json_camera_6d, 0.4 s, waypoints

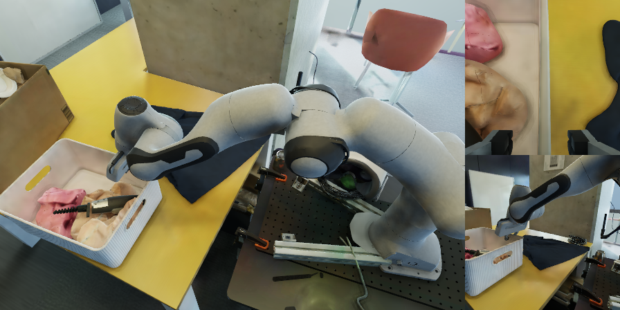R -332 25 908, -31 52 80, 35 -72 60, 43. Camera 841, 0 -65 -76
{"arm": {"position": [-0.332, 0.025, 0.908], "rotation": [-0.884, -0.465, -0.037, 0.351, -0.715, 0.604], "gripper": 0.043}}

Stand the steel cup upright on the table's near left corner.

{"arm": {"position": [-0.270, -0.025, 0.867], "rotation": [-0.938, -0.345, -0.027, 0.263, -0.760, 0.594], "gripper": 0.052}}
